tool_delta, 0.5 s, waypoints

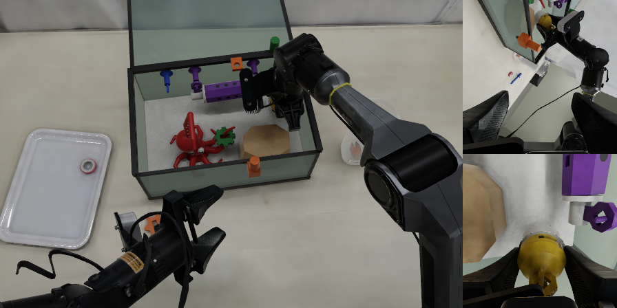R 95 755 454, 0 97 23, -13 -23 96, 51. L -36 609 169, 67 38 63, -1 -85 52, 77. Camera 852, -1 92 40, 100 1 0

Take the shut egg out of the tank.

R510499497500500500460 L500500500500500500501
